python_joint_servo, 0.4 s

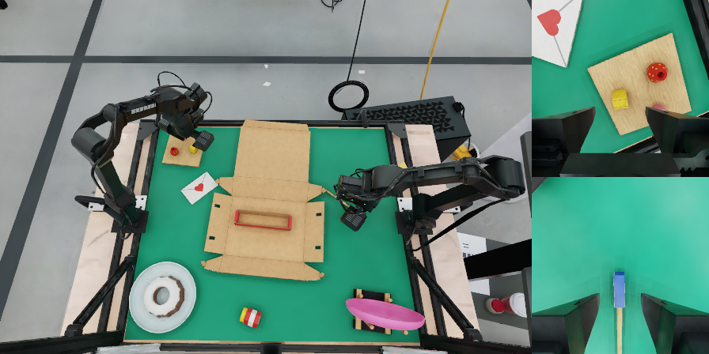R joints -10 76 36 -50 0 29, 30 -286 37, 0 0 -100, -78 63 0, 41. L joints 56 103 70 -57 -1 -6, 262 285 66, 0 2 -100, 48 88 1, 64. Camera -284 9 1012, 40 1 -91, 1 -100 -1
right.servo_j([-0.169, 1.328, 0.629, -0.879, -0.001, 0.511])
right.gripper.move(0.041)
left.servo_j([0.979, 1.800, 1.227, -0.998, -0.010, -0.102])
left.gripper.move(0.064)

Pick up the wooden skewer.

right.servo_j([-0.174, 1.352, 0.605, -0.832, -0.002, 0.507])
